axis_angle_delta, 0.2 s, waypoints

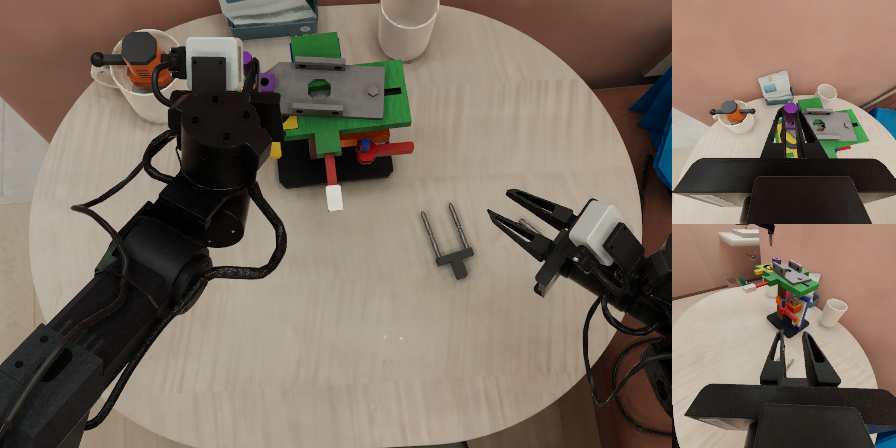R 356 -166 195, 65 73 -21, 76 -65 8, 21. L 494 94 266, 91 -13 -39, -11 -99 7, 13. Camera 159 26 910, 26 -1 -97, -6 -100 0

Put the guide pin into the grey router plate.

right position: 0.3 -3.2 -1.5; rotation: 0.61 0.71 -0.36 4.0; gripper: 2.1
left position: 1.0 -1.1 -0.2; rotation: 0.72 -0.69 0.00 4.9; gripper: 0.0
